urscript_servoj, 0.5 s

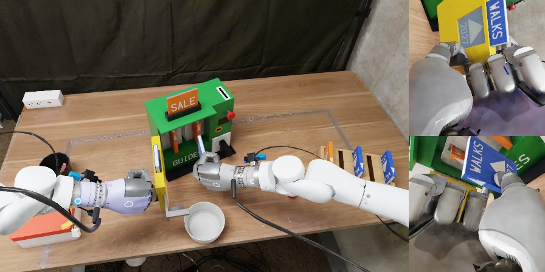R joints -19 -53 -65 -114 -130 16 -10, 553 0 119, 96 13 -26, 11 -99 -7, 8, tips -57 -152 226, -56 -169 228, -30 -142 132, -9 -145 129, 10 -152 121. L joints -67 74 160 -109 109 12 45, 479 175 163, 83 -28 -48, -31 -95 1, 0, tips -47 170 207, -49 176 211, -24 157 120, -4 160 116, 15 165 107. Camera 35 94 876, 62 -11 -77, -18 -98 0
servoj([-0.3314, -0.9273, -1.1326, -1.9908, -2.2739, 0.2740, -0.1823]) # right
rq_move(233) # right
set_thumb([-0.057, -0.152, 0.226]) # right
set_index([-0.056, -0.169, 0.228]) # right
set_middle([-0.030, -0.142, 0.132]) # right
set_ring([-0.009, -0.145, 0.129]) # right
set_little([0.010, -0.152, 0.121]) # right
servoj([-1.1627, 1.2830, 2.7944, -1.8965, 1.9108, 0.2044, 0.7897]) # left
rq_move(255) # left
set_thumb([-0.047, 0.170, 0.207]) # left
set_index([-0.049, 0.176, 0.211]) # left
set_middle([-0.024, 0.157, 0.120]) # left
set_ring([-0.004, 0.160, 0.116]) # left
set_little([0.015, 0.165, 0.107]) # left

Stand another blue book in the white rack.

servoj([-0.1781, -0.8308, -1.1639, -1.7502, -2.3273, 0.2226, -0.5351]) # right
rq_move(255) # right
set_thumb([-0.057, -0.151, 0.226]) # right
set_index([-0.055, -0.168, 0.227]) # right
servoj([-1.1625, 1.2841, 2.8003, -1.8935, 1.9111, 0.1960, 0.7896]) # left
set_thumb([-0.047, 0.169, 0.208]) # left
set_little([0.015, 0.166, 0.107]) # left
